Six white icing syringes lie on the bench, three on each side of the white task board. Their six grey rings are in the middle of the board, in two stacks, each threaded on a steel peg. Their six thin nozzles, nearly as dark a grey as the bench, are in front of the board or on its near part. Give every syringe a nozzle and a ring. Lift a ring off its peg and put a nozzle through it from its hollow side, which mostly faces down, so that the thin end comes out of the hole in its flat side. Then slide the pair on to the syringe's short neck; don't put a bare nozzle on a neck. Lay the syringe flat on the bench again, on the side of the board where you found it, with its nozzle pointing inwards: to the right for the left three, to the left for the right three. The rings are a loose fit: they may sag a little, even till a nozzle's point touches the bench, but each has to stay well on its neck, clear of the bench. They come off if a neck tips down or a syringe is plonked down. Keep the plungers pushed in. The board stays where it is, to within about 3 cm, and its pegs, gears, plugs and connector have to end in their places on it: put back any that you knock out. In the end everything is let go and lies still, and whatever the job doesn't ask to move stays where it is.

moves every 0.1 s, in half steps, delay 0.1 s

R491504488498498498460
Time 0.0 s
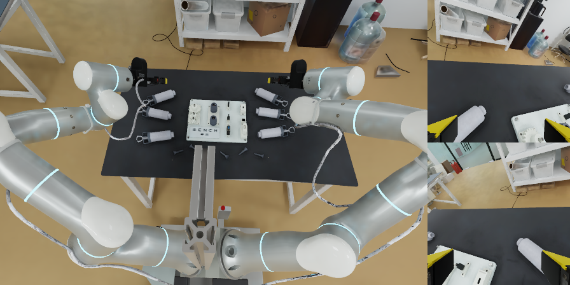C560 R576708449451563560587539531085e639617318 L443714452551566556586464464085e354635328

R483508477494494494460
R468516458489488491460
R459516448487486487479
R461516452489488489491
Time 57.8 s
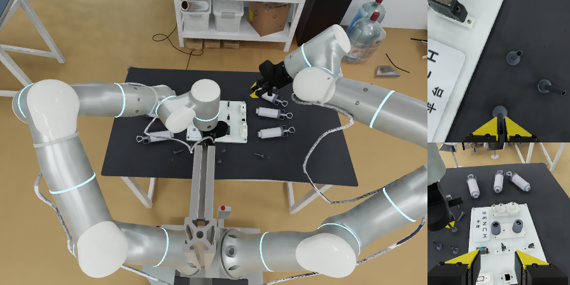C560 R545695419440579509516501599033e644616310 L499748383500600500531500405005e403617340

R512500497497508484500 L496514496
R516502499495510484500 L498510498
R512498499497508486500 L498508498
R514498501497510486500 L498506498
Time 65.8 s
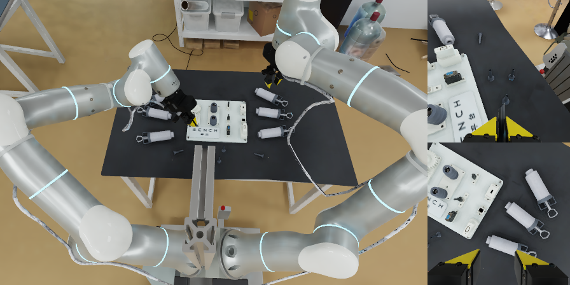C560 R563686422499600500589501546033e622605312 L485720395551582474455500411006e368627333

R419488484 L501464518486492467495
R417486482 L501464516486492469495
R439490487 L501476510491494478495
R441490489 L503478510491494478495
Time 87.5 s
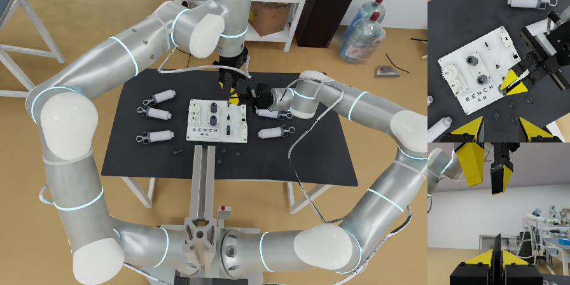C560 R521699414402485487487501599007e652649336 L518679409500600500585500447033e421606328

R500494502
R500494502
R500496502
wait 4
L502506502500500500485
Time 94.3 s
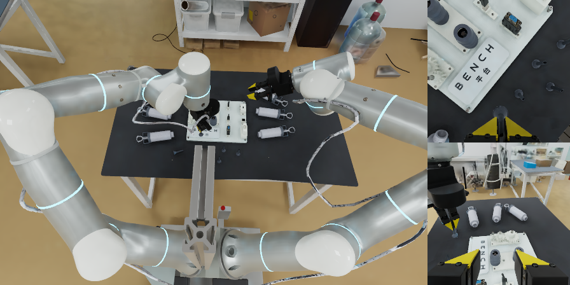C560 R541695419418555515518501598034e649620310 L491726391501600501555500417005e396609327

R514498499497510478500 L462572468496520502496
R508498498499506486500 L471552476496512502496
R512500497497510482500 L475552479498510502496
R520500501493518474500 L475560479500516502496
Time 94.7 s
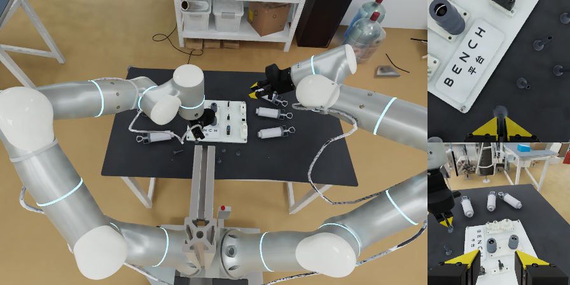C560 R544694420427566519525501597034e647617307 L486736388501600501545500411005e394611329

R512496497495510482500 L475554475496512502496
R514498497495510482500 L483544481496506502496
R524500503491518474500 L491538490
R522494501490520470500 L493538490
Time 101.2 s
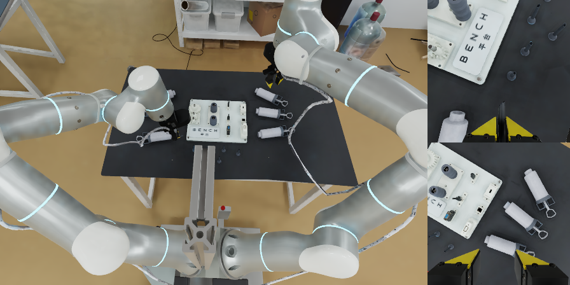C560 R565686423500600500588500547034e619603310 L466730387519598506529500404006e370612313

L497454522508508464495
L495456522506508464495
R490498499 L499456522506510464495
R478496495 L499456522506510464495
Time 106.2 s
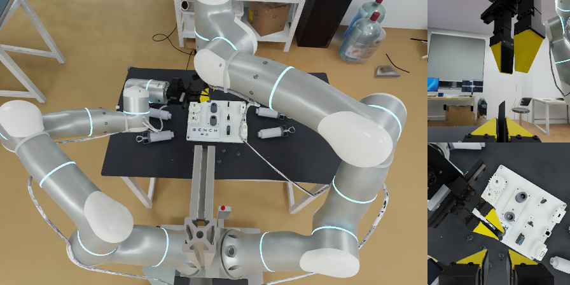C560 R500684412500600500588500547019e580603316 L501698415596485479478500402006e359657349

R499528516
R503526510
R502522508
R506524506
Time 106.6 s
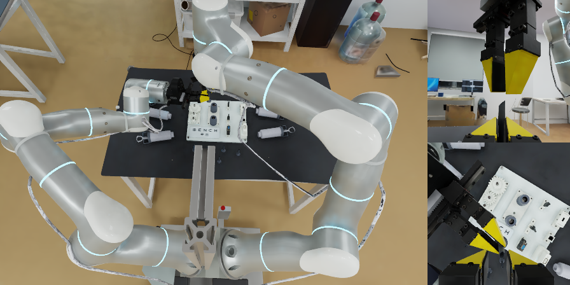C560 R498689415499600500588500547019e578604319 L501698415596485479478500402006e359657349

R508518504
R508516502
R506514502
R506518502
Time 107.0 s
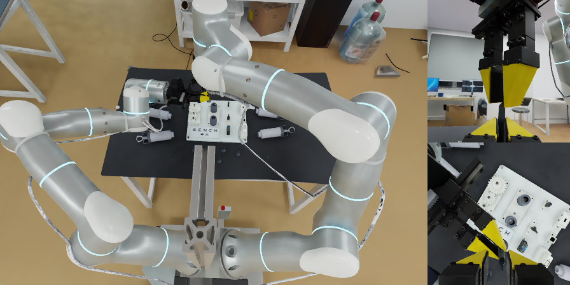C560 R498692415499600500588500547019e577605319 L501698415596485479478500402006e359657349

R508516504
R508516502
R508514502
R506510502500500498482
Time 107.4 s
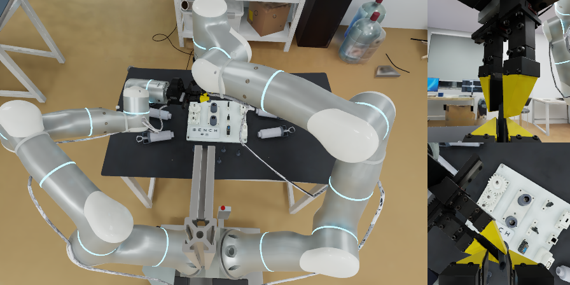C560 R498694415499600500588500547019e577605319 L501698415596485479478500402006e359657349

R506508504500500498482
R504506500498500500493
R502506498
R502504498
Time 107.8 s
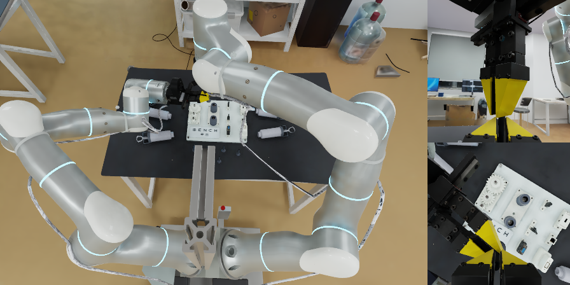C560 R499694415500600500588500547005e577605320 L500698415597485479479500402006e359657349

R502504498
R502504498
R502504498
R502504498
R502504498
R502504498
R502504498
R502504498
R502504498
R502504498
R502504498
R502504498 L502500500500500500529
R502504498 L502500500500500500529
L500500500500500500520
L498504502
L498506502
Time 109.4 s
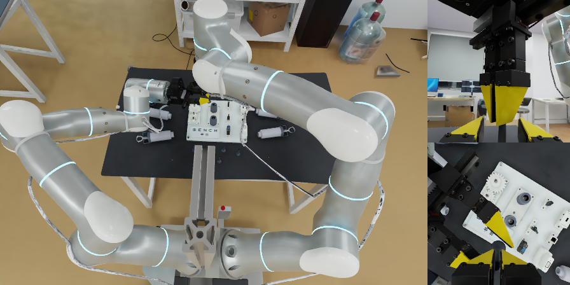C560 R499695415500600500588500547005e577605320 L501697415596484478478500402034e359657349

L498504502
L496504500
L496504500
L498504500
L482504505
L468504508
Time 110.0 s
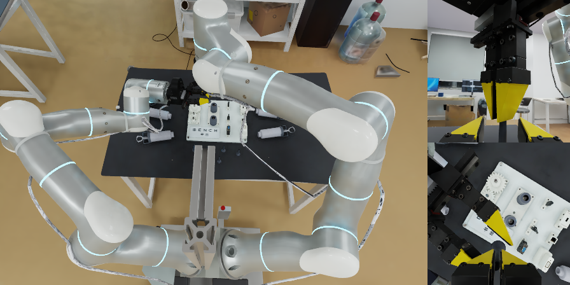C560 R499695415500600500588500547005e577605320 L501697414596484478478500402034e359657349

L443508519
L427508524
L423510528
R510504495 L424508530
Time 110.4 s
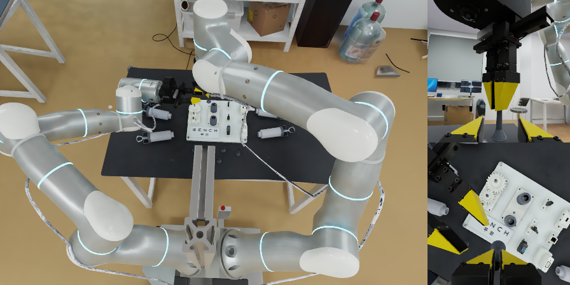C560 R499695415500600500588500547005e578605320 L491698416596484478477500403034e356657346

R518510491 L425506528502498504500
R519512489 L433506528502496506500
R535522480 L453506523503496512514
R550530469 L471506514505498518514
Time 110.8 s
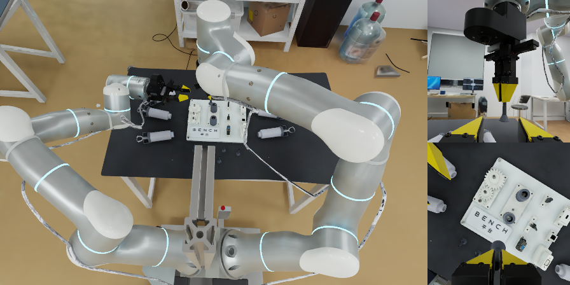C560 R502697413500600500588500547005e580604319 L478700421597487479478499402037e352656342

R556534465 L482502509507500518508
R558534465 L496500506507500520500
R558536465 L504502504505500524500
R562538463 L510500499507500526500
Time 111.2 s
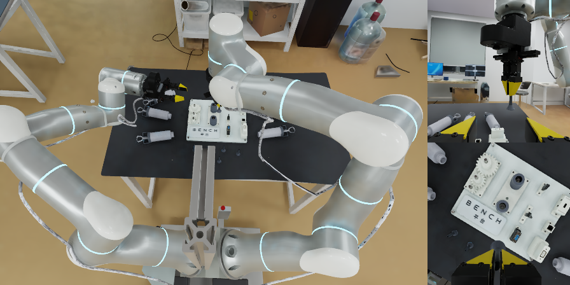C560 R512703407500600500588500547005e588601315 L475702422598501479479499402048e353652340

R543526474 L506496500507500516500
R543526472 L508496498505502516500
R549530471 L508506498505502522500
R560538461 L510502501507500526500
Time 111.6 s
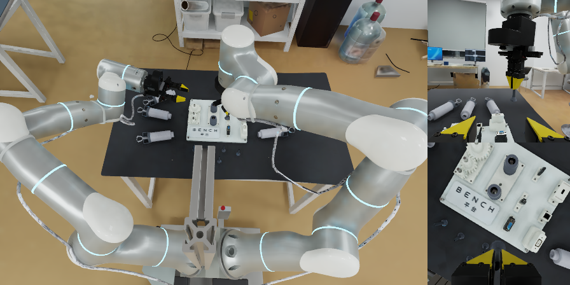C560 R520709402500600500588500547005e595600312 L477704422596516479479499402048e355647339

R545528472 L508496502507500516500
R541528474 L508496500507502516500
R545534474 L508506500505500522500
R558544465 L510502501507500526500
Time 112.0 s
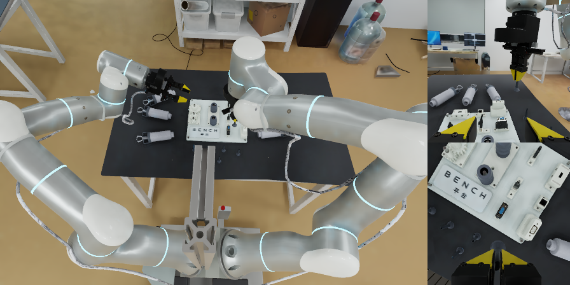C560 R529715397500600500588500547005e602599309 L478705422593530480479499402048e357643338

R541532474 L508496500507502516500
R535536476 L508496502507500514500
R535544478 L506506502505498522500
R548560469 L510504497507500526500
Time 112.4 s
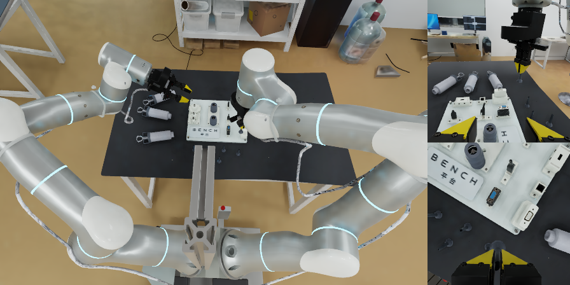C560 R536722392500600501588500547005e607599307 L479707422588544481480499402048e360639338

R537544478 L510496501507502516500
R535546478 L508498502505500514500
R535550480 L506506502505498520500
R547566471 L514506499507500524500
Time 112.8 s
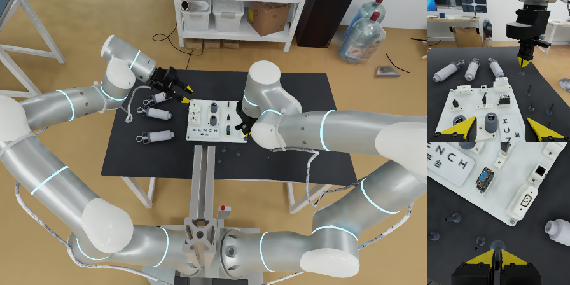C560 R542730389499600501588500548005e610599308 L480708422581556483480499402048e363635337

R535548478 L512498499505500516500
R531548478 L514502501505498520500
R527548485e505508518 L512512501505496526500
R531550480e505508518 L516502499507500522500
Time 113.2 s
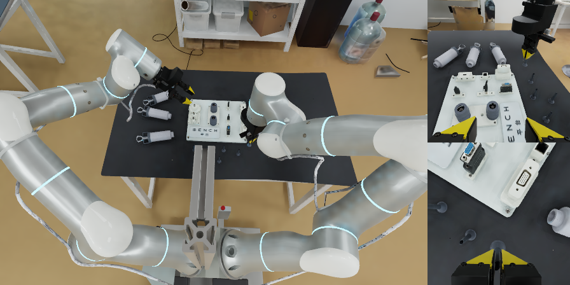C560 R548739385499600501588500548005e610600309 L482710423572568487483499402048e367632337

R521542485 L518502499505498524500
R512538493 L516510501506494530500
R508536496 L522510499508494532500
R508532496 L524508499506494530500
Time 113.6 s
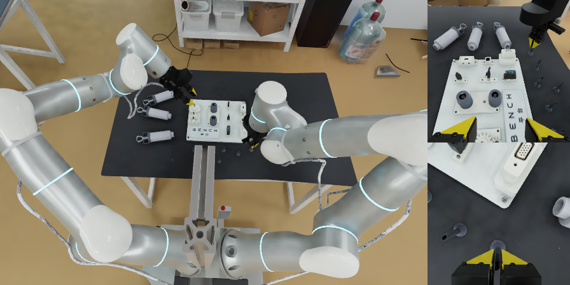C560 R551746383499600500588500547005e609601313 L484712423558581492487499401048e373627337

R504520498 L516502499505498518500
R504514500 L514502501503496516500
R502510500 L510508501501492518500
R502508500 L514506499503496516500
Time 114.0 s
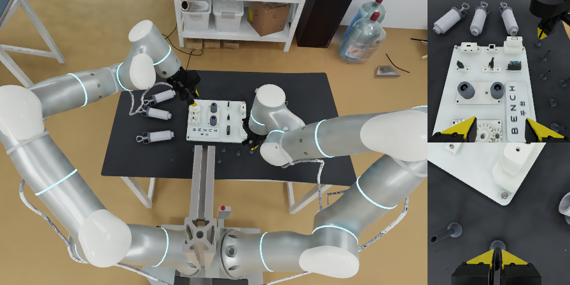C560 R551750383500600500588500547005e607602315 L486714423545589496493499400048e379624338

R504506500 L512502499503498510500
R502504500 L508502500503496510500
L508506500501494512500
L514504497501496514500
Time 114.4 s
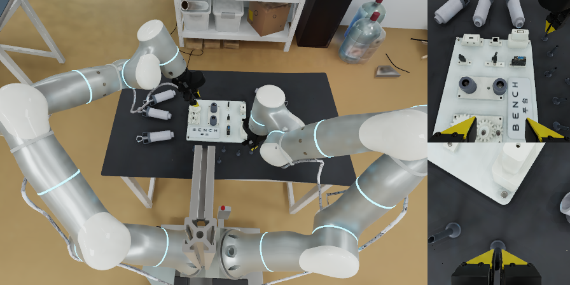C560 R551750383500600500588500547005e607602315 L488715423538593498497499400048e383622338

L514504499501496512500
L510500499502498506500
L504500500
hold
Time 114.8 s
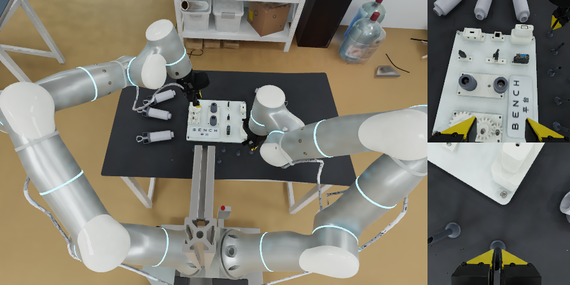C560 R551751383500600500588500547005e607602315 L489716423532595500500500400048e387620338

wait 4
R500500502500500500526 L508506498499494510500
R500500502500500500526 L514512497499486520500
R500488502500500500518 L524510501501484522500
R500476502 L524508503501484520500
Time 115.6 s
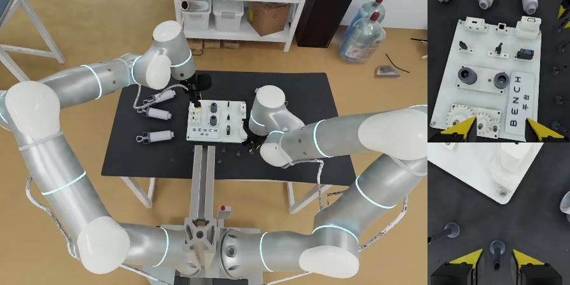C560 R552751383500600499588500547028e607602315 L490718422523597501508499400048e392619339

R496450504 L518510503499484518500
R494430506 L518512503499482516500
R495430516504488504531 L518512505499480514500
R501440522504480504531 L518512503497480514500
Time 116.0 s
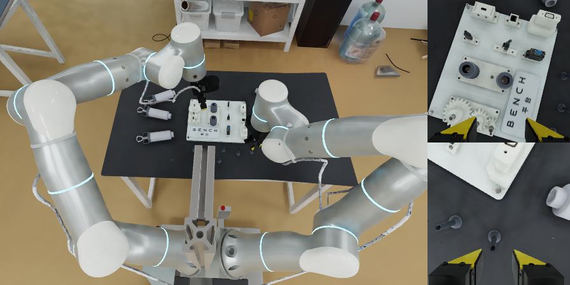C560 R553743382501600498588500548035e612601311 L494721422511599502522499402048e401617340

R513464525502472502518 L518512503499478512500
R518478531502466502500 L520512505499478510500
R526490533502466502500 L518512501498478508500
R528492533500466502500 L518512503498474506500
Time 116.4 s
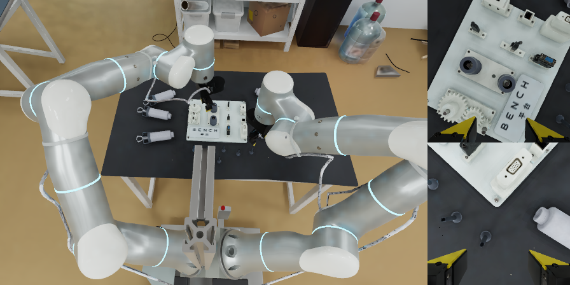C560 R556737387501600500575500567059e619602308 L497723422503600501539500408048e409617341

R530494528500466502500 L516512501498474504500
R528492533500464502500 L518514501498472504500
R528492531500464502500 L518514501500472502500
R528492533502466502500 L518514501500472500500
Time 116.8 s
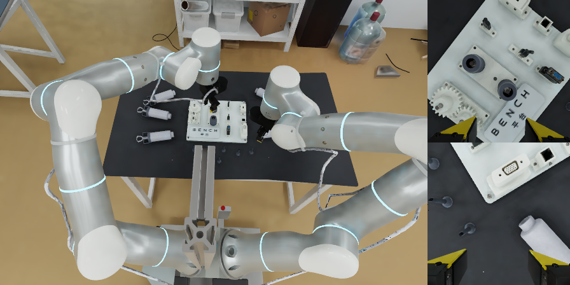C560 R562737392500600499553500585059e625605310 L501726422500600500557500418048e414617342

R528492531500466500500 L516514499500470500500
R530494530500466500500 L516516497500470500500
R526492535502466502500 L518518495498470500500
R528492531500466502500 L516520495498470500500
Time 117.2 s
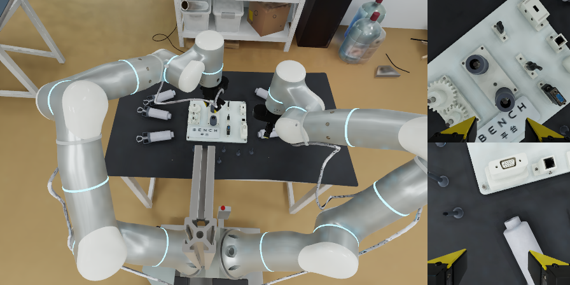C560 R568736398500600500528500596059e628607311 L504728422500600500575500434048e418617342

R530492530500466500500 L512528497500476502500
R530490532502466500500 L508532498500484502500
R528494531500468502500 L504532496498494500500
R523496525500472502500 L502524496
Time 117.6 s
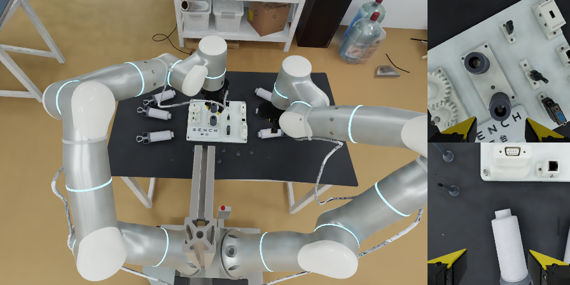C560 R574735404500600500501500600059e631609312 L507733422500600501584500446048e421618343

R515498519500482500500 L498518498
R509504512500488500500 L498510498
R505508510502490500500 L498506498
R504510508502494500500 L498504500
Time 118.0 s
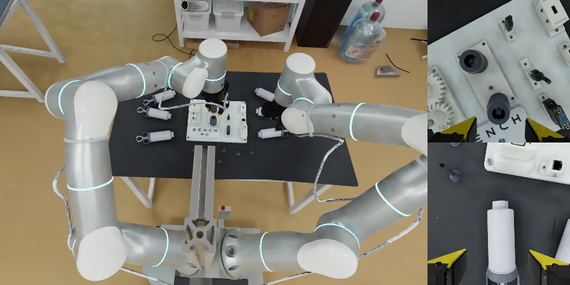C560 R577736407500600500488500599059e633610313 L507735422500600500584500446048e421619344

R504510504500494500500
R504508502
R502508502
R500508502
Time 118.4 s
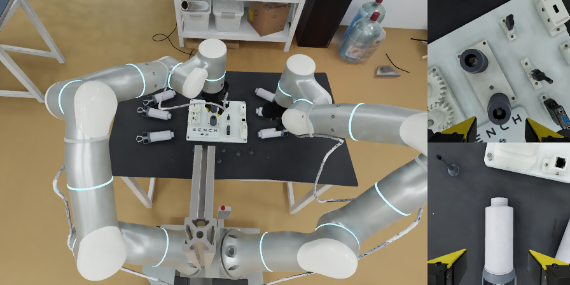C560 R578738408500600500485500599059e633611314 L507735422500600500584500446048e421619344

R500510500
R500510500
R502506498
hold
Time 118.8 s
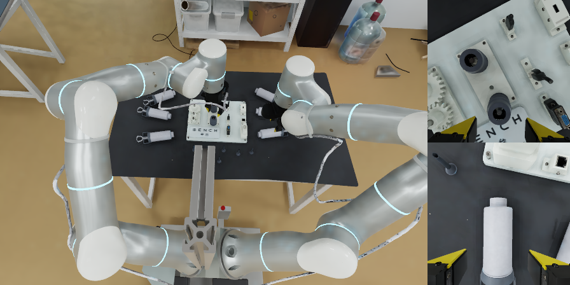C560 R578739408500600500485500599059e632611315 L507735422500600500584500446048e421619344

hold
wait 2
R500512502 L500508500
R502526502 L500518500
R504554496 L498534500
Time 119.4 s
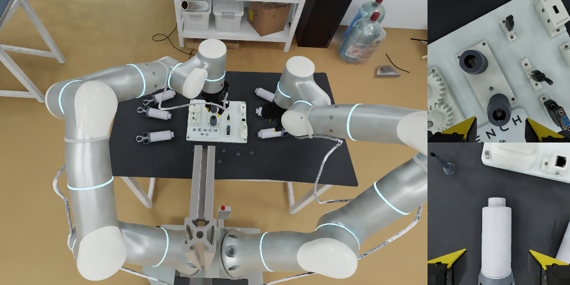C560 R578740408500600501485499599059e632612316 L507736422501600500584500446048e422619344

R504574494 L496544500
R505560490 L494534498
R507554490 L494532496
R502552500 L498530500
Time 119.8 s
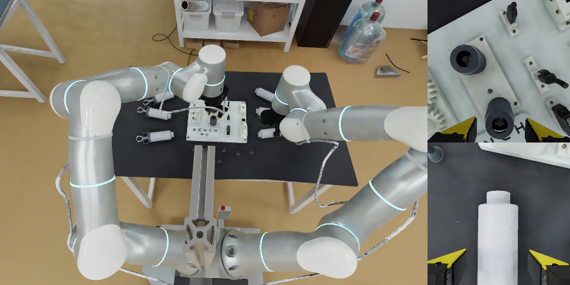C560 R578751408500600501485499599059e629614322 L507742422501600500584499446048e422622347

R504546494 L498526498
R506534492 L496518498
R500514498498500500469 L498508500500500502472
R500506498498500500469 L498502502500498502472
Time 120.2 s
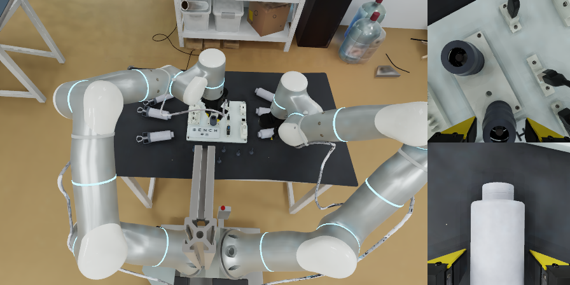C560 R578758408500600500485500599053e627615326 L507746422500600500584499446042e423623348

R500500502500498500481 L498500502500498500484
R498500500500498500486 L498500502502500500490
R498500500500500500486 L498498502502500500490
R498500500500500500486 L496500498500500500490
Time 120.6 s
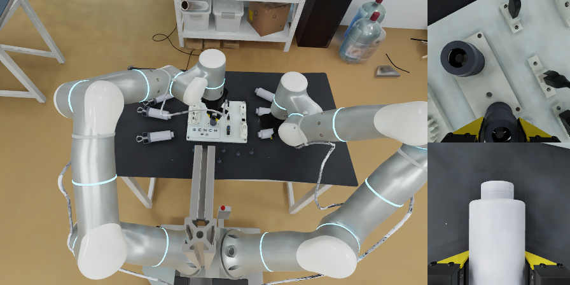C560 R578758408500600500485500599043e627616326 L507747422500600500585500447031e423623348

hold
hold
L500484500
L500470502
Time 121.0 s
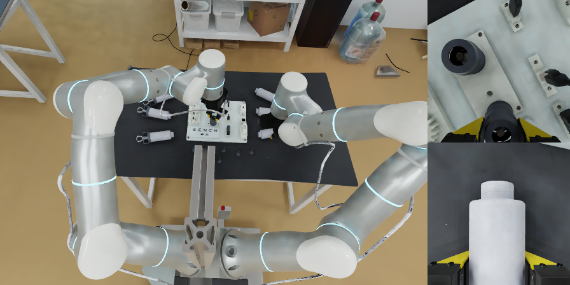C560 R578758408500600500485500599043e627616326 L506747422500600500585500447031e423623348

L498444496
L495424488
L500442492
L491464474
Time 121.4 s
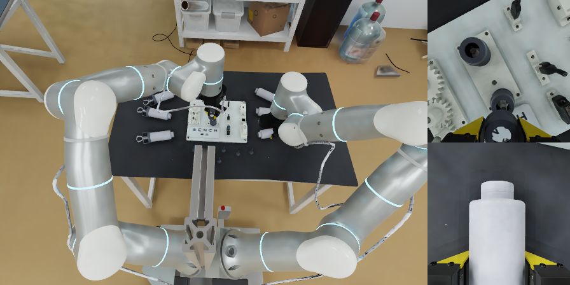C560 R578758408500600500485500599043e627616326 L504738421500600500585500447031e420619344

L475478447
L473480449
L471486449
L465494442
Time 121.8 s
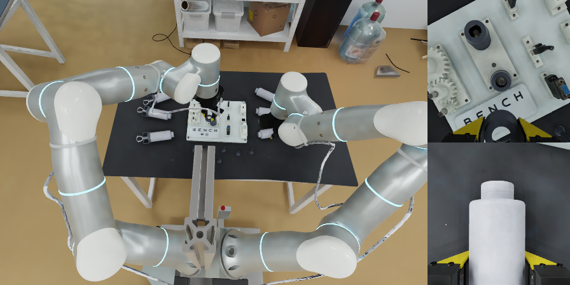C560 R578758408500600500485500599043e627616326 L500734413500600500585500447031e414614338

L460498432
L476496457
L476496457
L469496448
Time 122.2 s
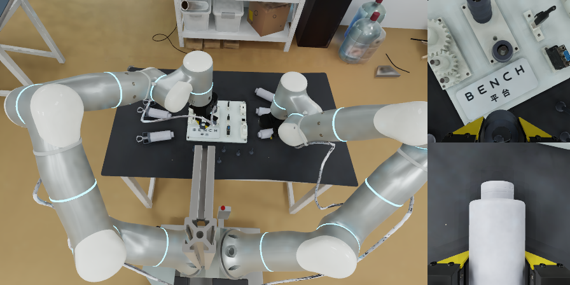C560 R578758408500600500485500599043e627616326 L494734403500600500585500447031e407610332

L460496432
L476496457
L478498459
L476500457
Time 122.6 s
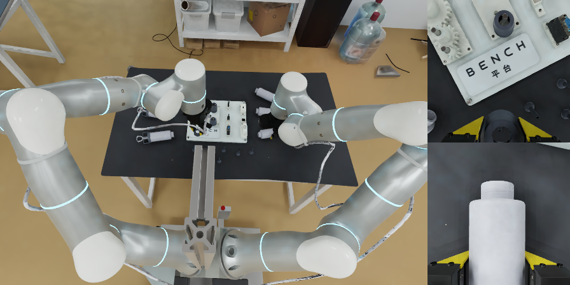C560 R578758408500600500485500599043e627616326 L488733393500600500585500447031e401607326

L473500453
L478500461
L491498478
L493504482
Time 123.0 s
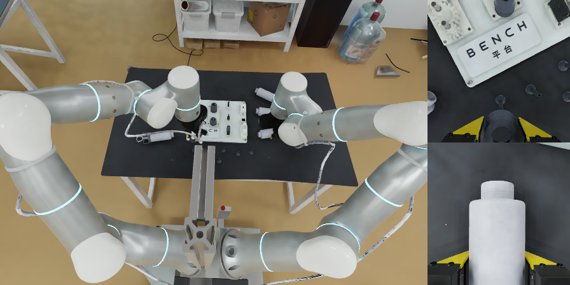C560 R578758408500600500485500599043e627616326 L483734386500600500585500447031e396606322

L493506484
L491510482
L493508488
L495506490
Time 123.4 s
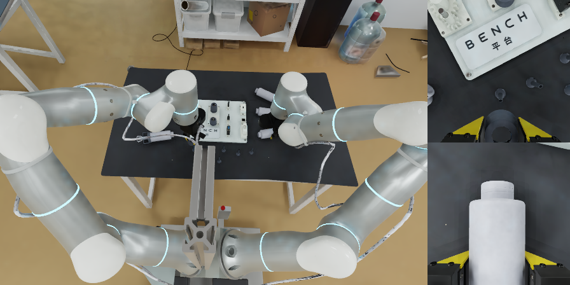C560 R578758408500600500485500599043e627616326 L481736383500600500585500447031e394606320

L496504492
L498506494
L500510498
L500512500
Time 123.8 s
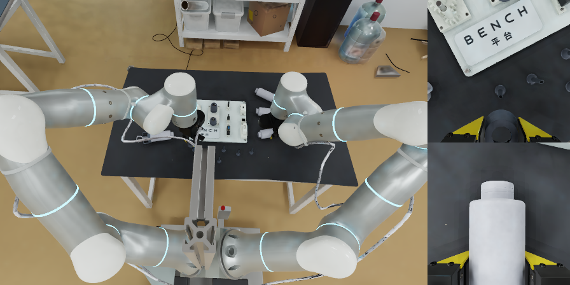C560 R578758408500600500485500599043e627616326 L481737382500600500585500447031e394606320

L500510498
L500506498
hold
hold
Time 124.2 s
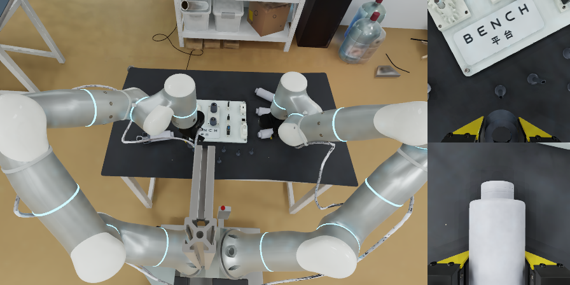C560 R578758408500600500485500599043e627616326 L480738381500600500585500447031e394606321

hold
L502506504
L504510508
L509522514
L511528521
L511542519
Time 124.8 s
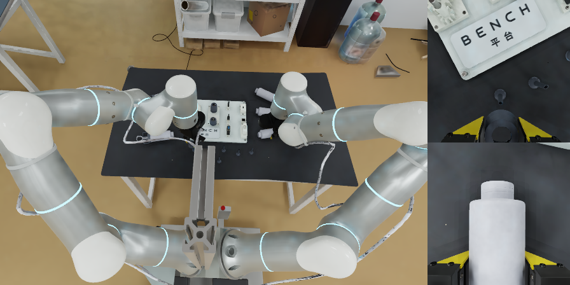C560 R578758408500600500485500599043e627616326 L481741383500600500585500447031e396607324

L511552517
L505560510
L502558504
L498538500
